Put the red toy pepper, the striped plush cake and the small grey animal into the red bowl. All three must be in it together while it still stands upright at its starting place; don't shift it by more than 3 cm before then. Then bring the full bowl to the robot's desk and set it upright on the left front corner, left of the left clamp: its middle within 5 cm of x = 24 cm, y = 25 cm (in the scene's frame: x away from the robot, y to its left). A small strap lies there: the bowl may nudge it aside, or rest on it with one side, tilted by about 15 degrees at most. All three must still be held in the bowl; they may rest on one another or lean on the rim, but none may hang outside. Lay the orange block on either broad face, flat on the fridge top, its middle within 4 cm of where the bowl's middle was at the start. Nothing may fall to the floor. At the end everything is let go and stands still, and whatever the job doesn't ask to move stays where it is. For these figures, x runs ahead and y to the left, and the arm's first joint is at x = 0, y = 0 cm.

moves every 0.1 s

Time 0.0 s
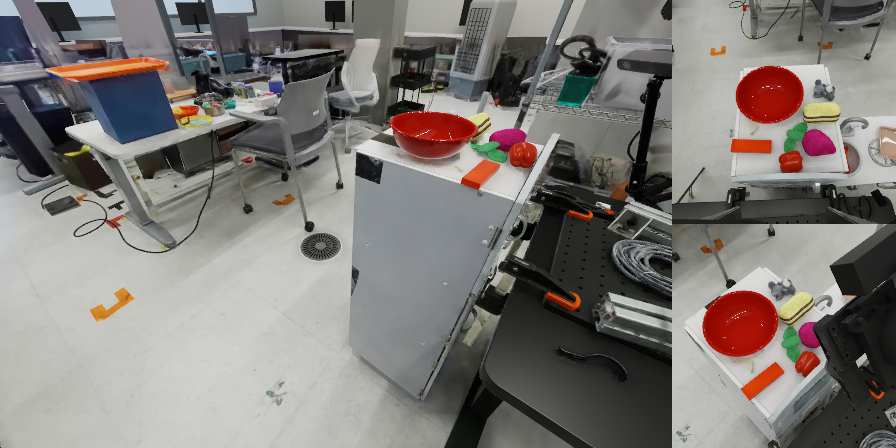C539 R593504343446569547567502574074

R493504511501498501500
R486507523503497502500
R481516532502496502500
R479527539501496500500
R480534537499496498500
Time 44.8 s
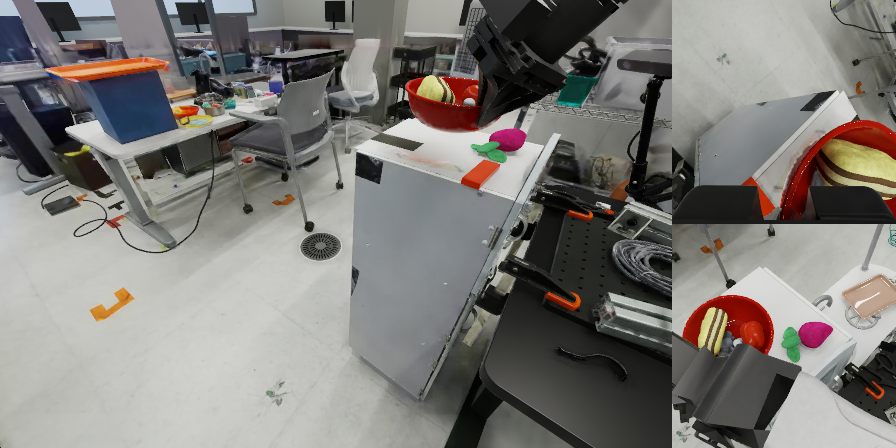C539 R550535339457583535481454587005

R504508457499493500495
R499504469499495502495
R500503469499495503495
R502503467499495503495
R505506460499494501495
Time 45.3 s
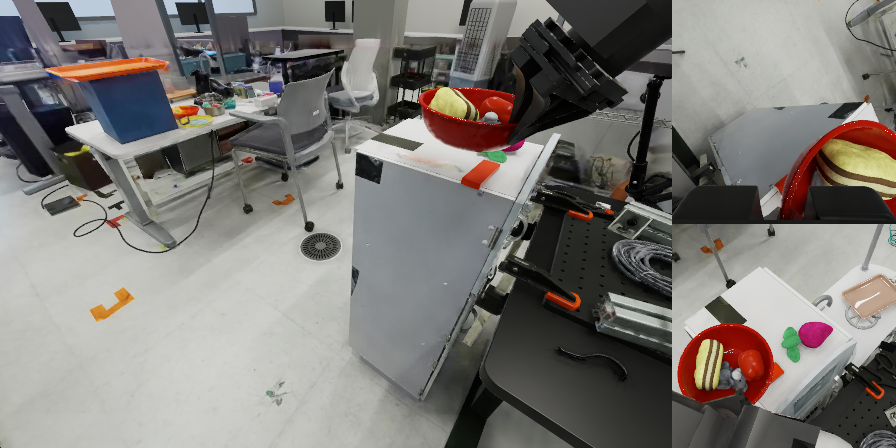C539 R553535325454583530473454585005

R502506466499495501495
R502507465499495501495
R505510466499496501495
R509512461499495501495
R506509469499496501495
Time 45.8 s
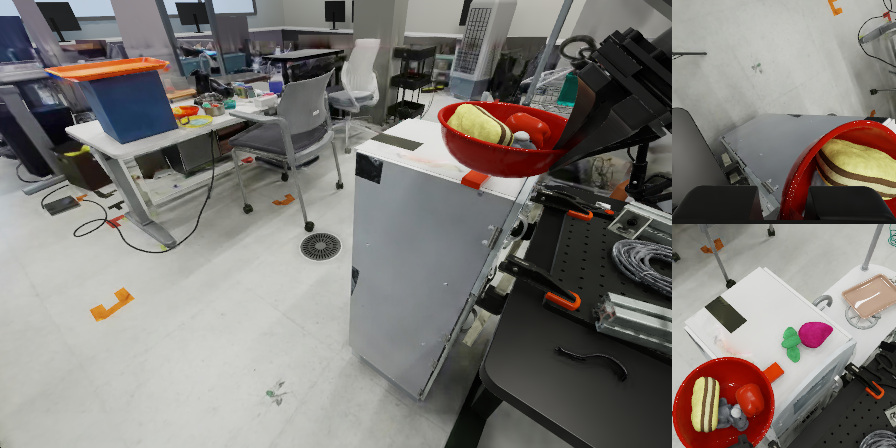C539 R557536310451584525464454581005

R505509468498496501495
R506510468498497502495
R511515462499496501495
R509514469499497500495
R508514469498497501495
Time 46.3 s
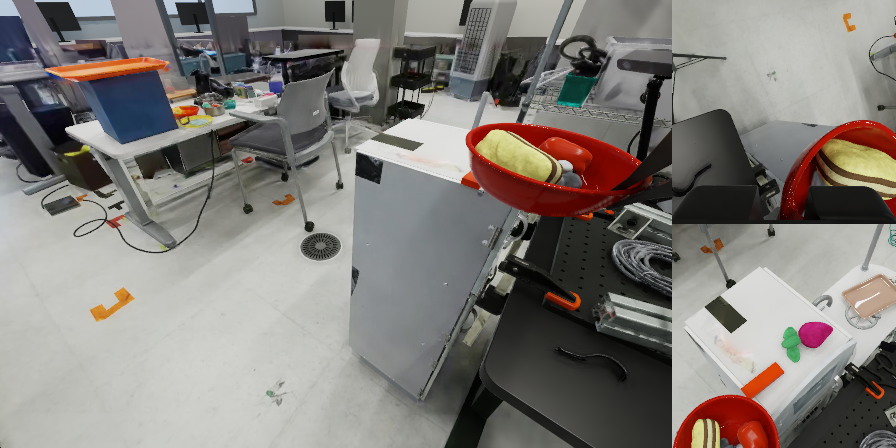C539 R562538296449584520457455578005

R508515469498497501495
R514518465499497500495
R510515470499497500495
R510517470499497500495
R512519471499498501495
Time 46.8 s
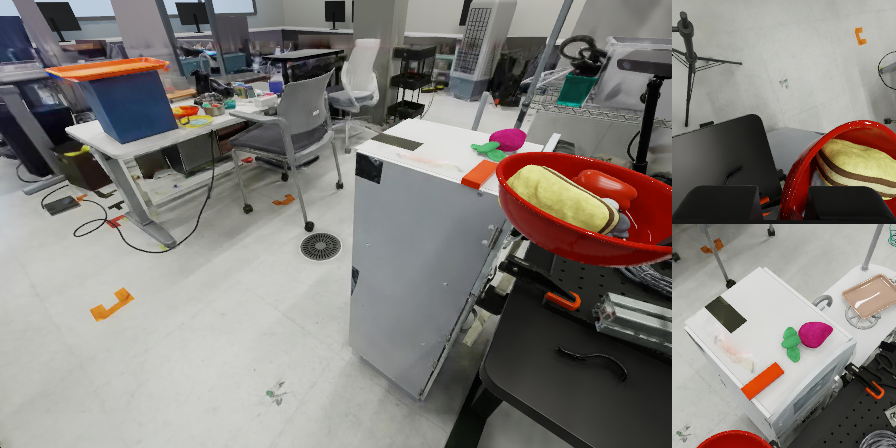C539 R567542284447584516452455575005

R516522467499497500495
R513519472
R510518471498498501495
R510519470498498502495
R512522467499497502495
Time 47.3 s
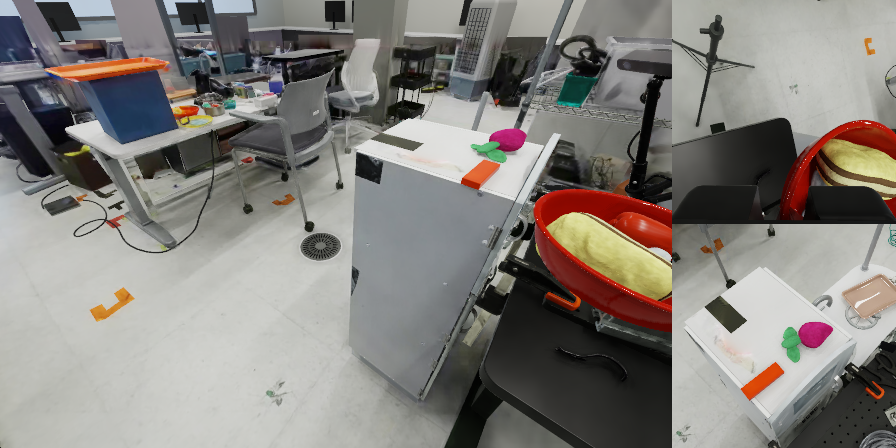C539 R574548273446584512447455572005

R512530465498496501495
R510535469498497501495
R506532478
R503537485499500501495
R498542489
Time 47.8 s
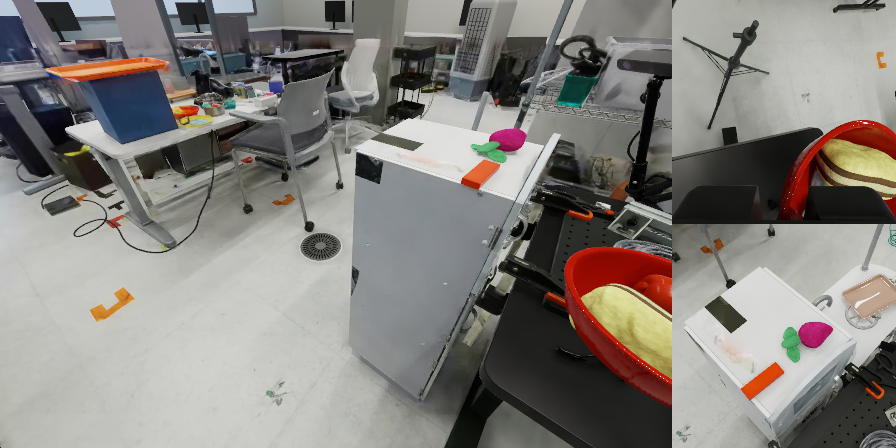C539 R579558263445583507443456569005

R498538494
R500543496501501498495
R500546498
R501546498501501498495
R503544499501501497495
